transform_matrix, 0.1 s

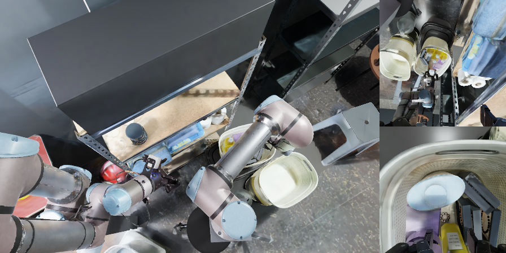R 495 -606 -484, -10 21 -97, -97 -23 5, 52. L 209 -87 92, 47 -56 -69, 77 64 0, 88. Camera 14 -145 1057, 36 -2 -93, -5 -100 0
right matrix: 0.214 -0.971 -0.103 0.495 -0.951 -0.231 0.205 -0.606 -0.223 0.054 -0.973 -0.484; gripper: 0.052
left matrix: -0.442 0.767 0.465 0.209 0.529 0.641 -0.555 -0.087 -0.724 0.001 -0.689 0.092; gripper: 0.088

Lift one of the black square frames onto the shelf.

right matrix: 0.241 -0.954 -0.177 0.474 -0.937 -0.276 0.213 -0.610 -0.252 0.115 -0.961 -0.480; gripper: 0.039
left matrix: -0.442 0.767 0.465 0.209 0.530 0.642 -0.555 -0.087 -0.724 0.001 -0.690 0.092; gripper: 0.087
